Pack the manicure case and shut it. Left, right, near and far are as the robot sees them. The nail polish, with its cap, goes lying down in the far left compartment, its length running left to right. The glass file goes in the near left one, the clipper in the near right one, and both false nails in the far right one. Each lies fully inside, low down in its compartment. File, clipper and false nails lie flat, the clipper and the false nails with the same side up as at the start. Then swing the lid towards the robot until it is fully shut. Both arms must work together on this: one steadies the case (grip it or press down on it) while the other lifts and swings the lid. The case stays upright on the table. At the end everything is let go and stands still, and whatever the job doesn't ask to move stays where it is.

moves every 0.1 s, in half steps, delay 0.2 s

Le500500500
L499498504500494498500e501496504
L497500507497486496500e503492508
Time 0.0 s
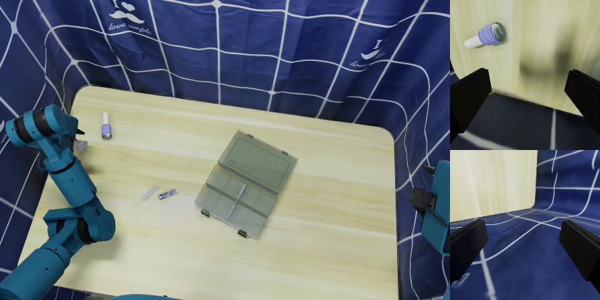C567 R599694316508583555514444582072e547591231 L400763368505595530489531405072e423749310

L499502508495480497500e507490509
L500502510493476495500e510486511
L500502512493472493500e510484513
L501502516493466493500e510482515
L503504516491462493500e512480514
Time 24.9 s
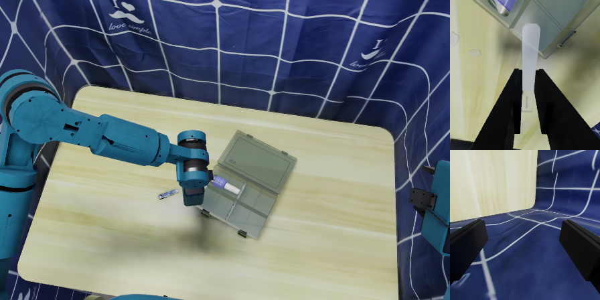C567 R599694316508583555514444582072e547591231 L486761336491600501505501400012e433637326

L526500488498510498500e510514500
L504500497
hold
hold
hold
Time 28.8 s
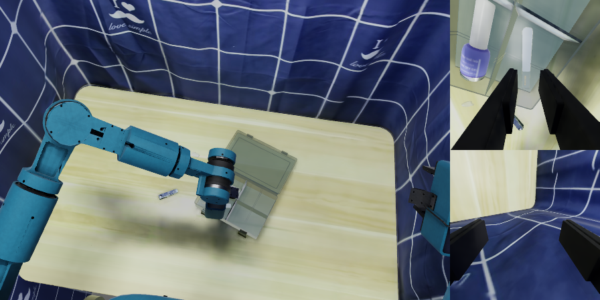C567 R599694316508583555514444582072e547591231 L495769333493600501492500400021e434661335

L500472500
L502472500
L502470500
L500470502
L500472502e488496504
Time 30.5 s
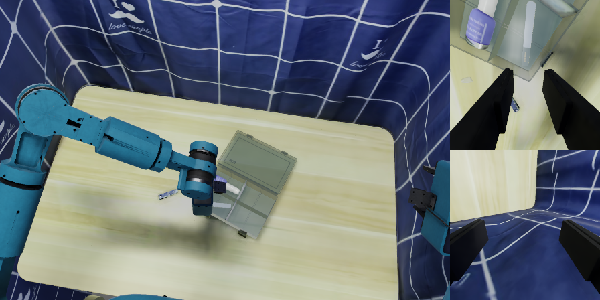C567 R599694316508583555514444582072e547591231 L482766333495600499506499400028e427645333

L405502529501460494500e476430474
L425496524503468495500e480446479
L452494518504480497500e488468486
L481496507502492498500e493486495
L496498501
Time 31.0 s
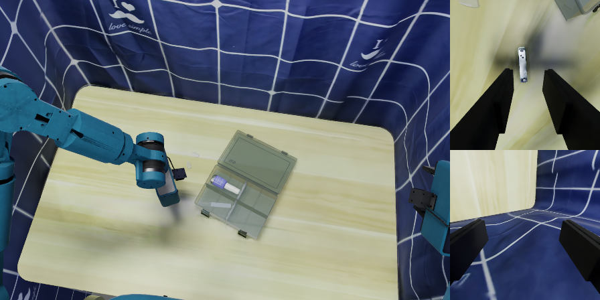C567 R599694316508583555514444582072e547591231 L461767339499600500535500406028e422630328

hold
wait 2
L500512502
L502524502500498500500
L500528502498496502500
L500528502498496502500
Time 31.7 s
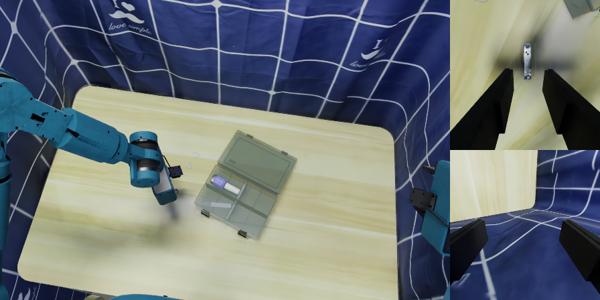C567 R599694316508583555514444582072e547591231 L461769340500600500536500407028e422630328

L502530502
L502530500500496500500
L500520500
L500518500
L500524500
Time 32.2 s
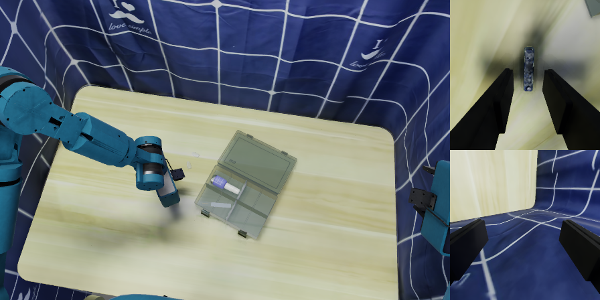C567 R599694316508583555514444582072e547591231 L461775340500600500539500408028e426635329

L500530498
L500524498e502520510
L498516500e496516511
L500514500
L500508498500500500480
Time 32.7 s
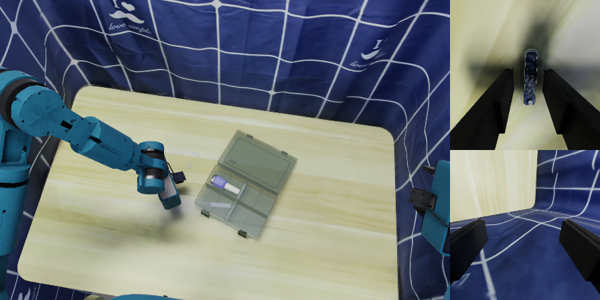C567 R599694316508583555514444582072e547591231 L461781340499600500539500408028e428639330

L500504498500500500480
L500500500500500500490
L500500500500500500495
hold
hold
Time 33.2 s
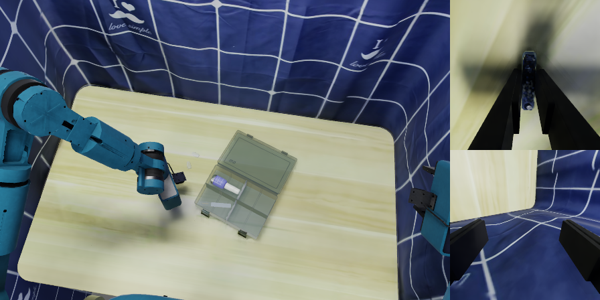C567 R599694316508583555514444582072e547591231 L462782341500600500540500408013e428639331

L500488500500500500504
L500476500
L500472500
L500470502
L500472502e474486502
L500472500e474486502
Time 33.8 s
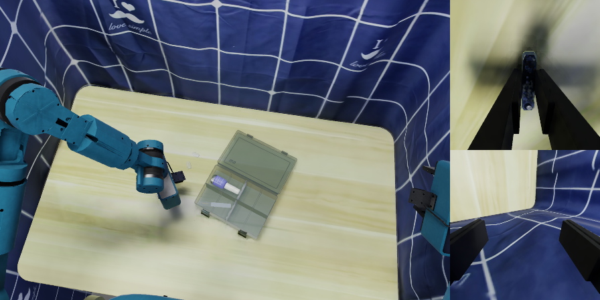C567 R599694316508583555514444582072e547591231 L461778340499600499540500408013e425637331

L502472500
L502470500
L502470500
L500480502
L500480502
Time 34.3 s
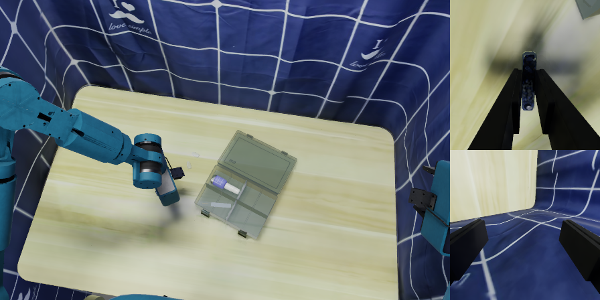C567 R599694316508583555514444582072e547591231 L462770340499600499540500408013e420633330

L500474500
L502472500
L500472500
L500472500
L500470502
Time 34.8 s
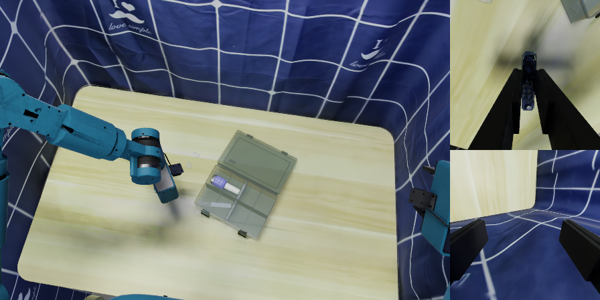C567 R599694316508583555514444582072e547591231 L461764340499600499540500408013e417630329

L502478502
L502492500
hold
hold
hold
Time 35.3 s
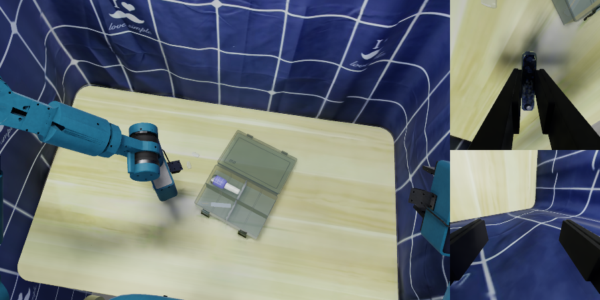C567 R599694316508583555514444582072e547591231 L461760340499600499539500408013e417630329

L524504498500510500500e511512504
L585512488502536500500e541544514
L656522465503560495500e574584521
L702520435500570490500e592612520
L707508414498566486500e591622510
L672498412496550486500e577608500
L607496436494528491500e550572496
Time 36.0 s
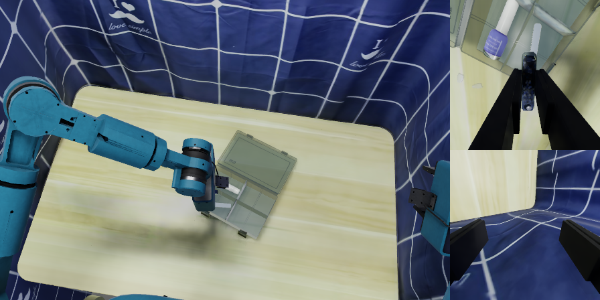C567 R599694316508583555514444582072e547591231 L501761330506600501490502401012e430645331

L542500471495510495500e520530497
L507500493
L500500500
hold
hold
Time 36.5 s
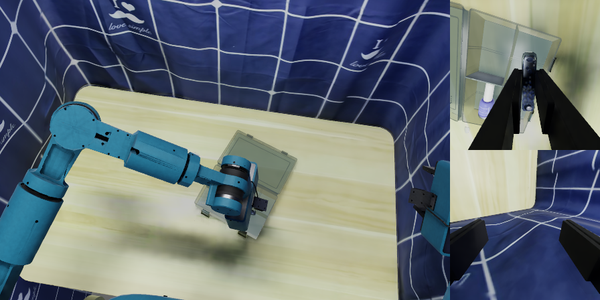C567 R599694316508583555514444582072e547591231 L515761322510599497477500403012e439657331

hold
L500512500
L500524498
L500530498
L500526498
L500524498e501534508
L500526500e499538508
L502530498
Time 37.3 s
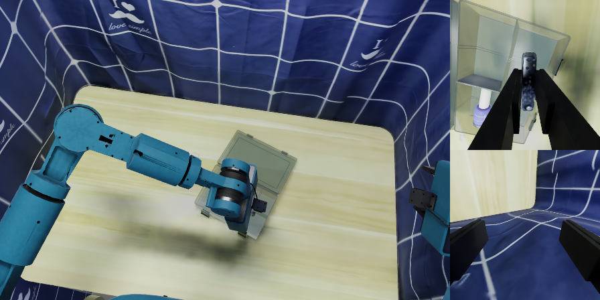C567 R599694316508583555514444582072e547591231 L515766322510599498477500403013e439660332

L500530500
L500522498
L500522498
L500526500e499538506
L500530500e497544507
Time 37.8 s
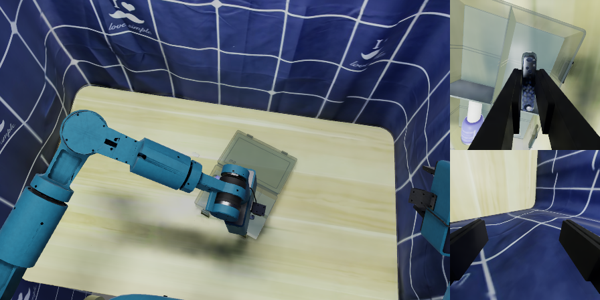C567 R599694316508583555514444582072e547591231 L515774322510599497477500403013e439668333

L501528496
L500522500
L500518500
L500510500500500502514e498520502
L500502500500500500510e496516503
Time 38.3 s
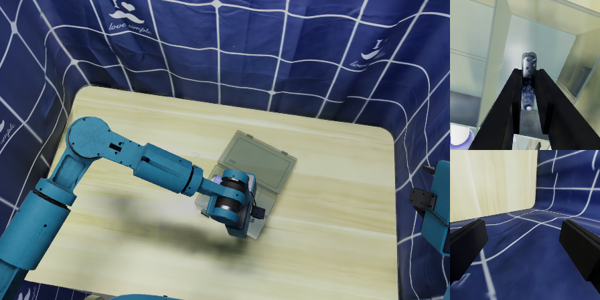C567 R599694316508583555514444582072e547591231 L515780321510599497477500403013e439674334

hold
hold
hold
hold
hold
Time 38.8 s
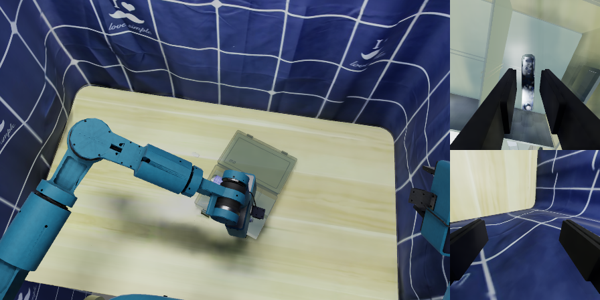C567 R599694316508583555514444582072e547591231 L515780322510599498477500403022e439676334

L500488500
L500476500
L500472500
L500472502
L500472500e492500503
L500472500e492502503
L502472500
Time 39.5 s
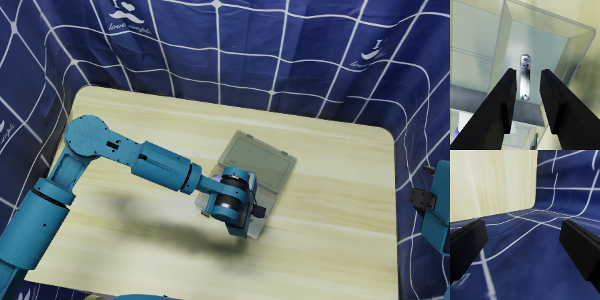C567 R599694316508583555514444582072e547591231 L515774322510599498477500403022e438673334

L500472500
L502480500
L500480500500500500515
L500474500500502500515
L502470500500502500506e496496501
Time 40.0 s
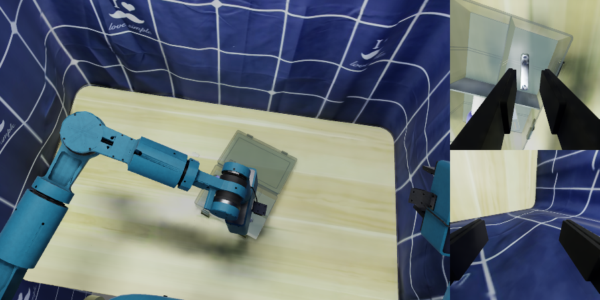C567 R599694316508583555514444582072e547591231 L515768321510599497477499403032e437671335

L500472500e496498503
L502472500
L500472500
L500480502
L500492502
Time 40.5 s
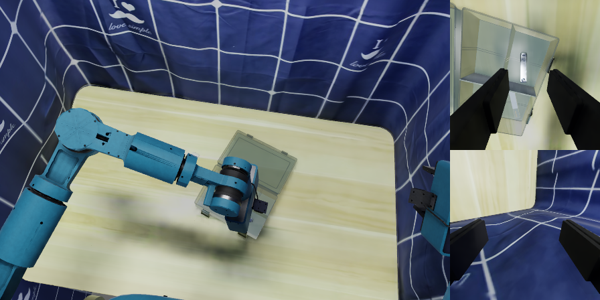C567 R599694316508583555514444582072e547591231 L515761321510599496476499403037e436669335

L500500500
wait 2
L500498502500496500500e500500500
L500496514500488500500e496506503
L496496527500476500500e489514508
L492494540498464498500e480522513
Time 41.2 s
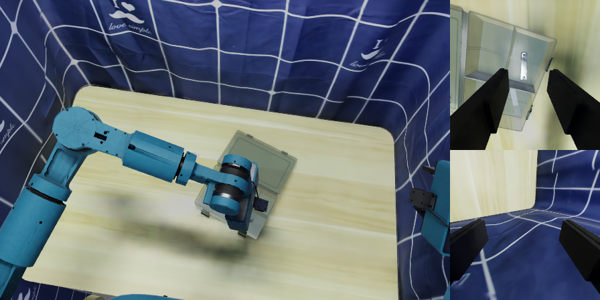C567 R599694316508583555514444582072e547591231 L515759322510599497478499402037e435668335

L488494553498456498500e474530516
L482496564498448498500e470536517
L474498569496442499500e466542517
L463502575494436501500e464546516
L456508578494432503500e464548514
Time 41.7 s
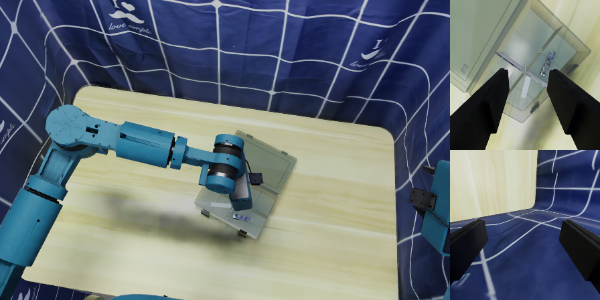C567 R599694316508583555514444582072e547591231 L511757338511599501524498403037e428676339

L446512579494430503500e461548512
L437516575494428503500e457548511
L430520570495430505500e459548509
L429524562493434505500e462546506
L430526554493440507500e466542503
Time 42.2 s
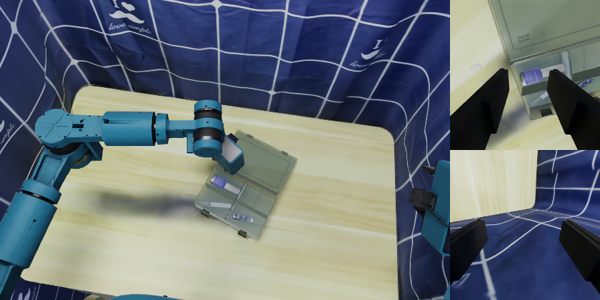C567 R599694316508583555514444582072e547591231 L498759356508600503574496433037e419686342

L434524545495448507500e470536503
L445520533497456505500e474530500
L457516523499468504500e480522501
L476512512499482504500e490512500
L490504504498492502500e498504500
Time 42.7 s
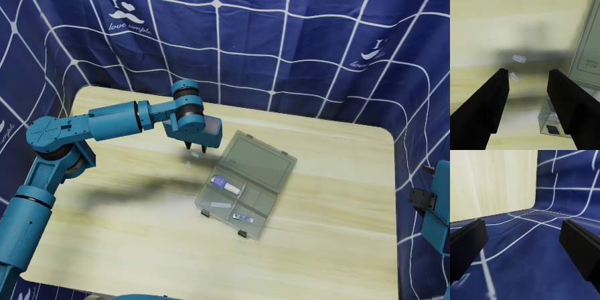C567 R599694316508583555514444582072e547591231 L481765369501600501597499476037e411696343

hold
hold
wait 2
L500508500500508500500
L502514502500516500500
L502520502500522500500
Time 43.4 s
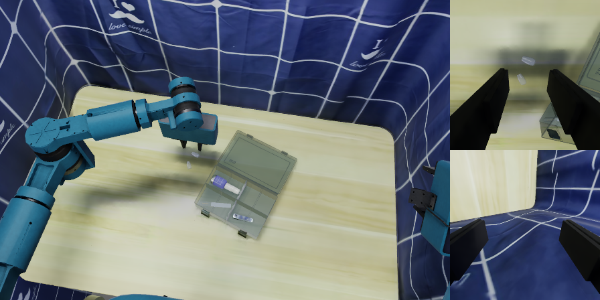C567 R599694316508583555514444582072e547591231 L479766370500600500598500480037e410697343

L500524502500526500500
L500518500500520500500
L500516500500516500500
L500518502500516500500
L500518502500514500500
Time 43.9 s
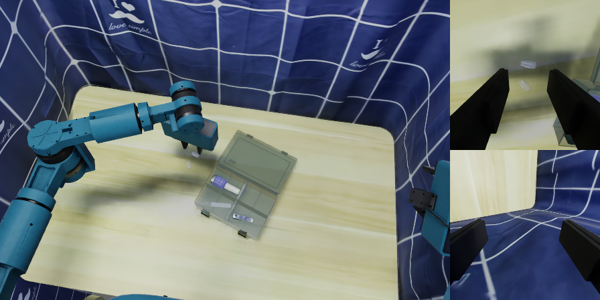C567 R599694316508583555514444582072e547591231 L479771370500600500592500461037e410700342

L502516500500514500500
L500510500500508500500
L500510500
L500512500500502500500
L500512500
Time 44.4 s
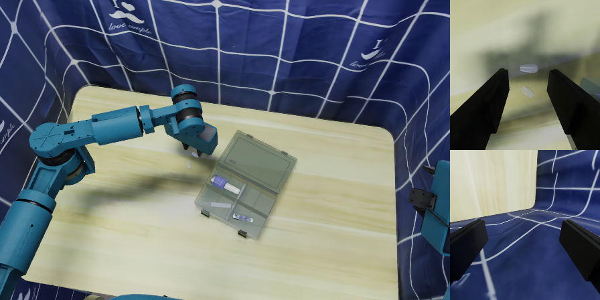C567 R599694316508583555514444582072e547591231 L479775371500600500588500453037e410701342

L500510500500502500500
L500508500
L500508500
L500508500500502500500
L498506500
